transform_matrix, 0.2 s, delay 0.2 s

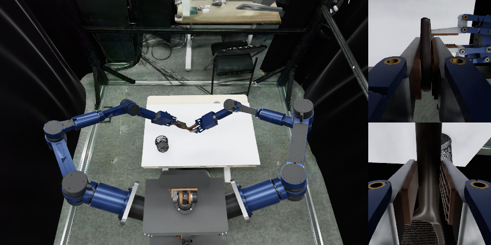R 469 -52 183, -7 74 -66, -100 -9 0, 17. L 469 34 262, 14 -66 -74, 6 -74 67, 6. Camera -184 -4 1449, 49 0 -87, -2 -100 -1
right matrix: 0.058 -0.996 -0.071 0.469 -0.662 -0.091 0.744 -0.052 -0.747 0.004 -0.664 0.183; gripper: 0.017
left matrix: 0.988 0.063 0.143 0.469 0.143 -0.735 -0.662 0.034 0.064 0.675 -0.735 0.262; gripper: 0.006

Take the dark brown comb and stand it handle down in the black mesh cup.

right matrix: 0.058 -0.996 -0.071 0.470 -0.662 -0.092 0.744 -0.067 -0.747 0.004 -0.665 0.196; gripper: 0.053
left matrix: 0.988 0.056 0.144 0.469 0.139 -0.737 -0.662 0.034 0.069 0.674 -0.736 0.262; gripper: 0.000
